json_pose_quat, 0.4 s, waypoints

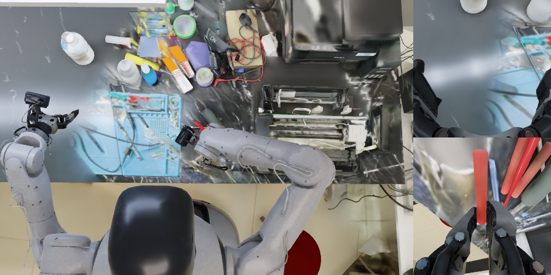R 333 -120 61, 0 0 -100, 89 -46 0, 11. L 447 404 173, 77 -13 -62, -16 -99 1, 121. Camera 193 -103 1484, 13 0 -99, 4 -100 0
{"right": {"position": [0.333, -0.120, 0.061], "rotation": [0.001, -0.855, -0.519, -0.002], "gripper": 0.011}, "left": {"position": [0.447, 0.404, 0.173], "rotation": [0.040, 0.898, -0.071, 0.432], "gripper": 0.121}}

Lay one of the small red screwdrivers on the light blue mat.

{"right": {"position": [0.312, 0.017, 0.061], "rotation": [0.036, -0.951, -0.308, -0.007], "gripper": 0.000}, "left": {"position": [0.447, 0.403, 0.173]}}
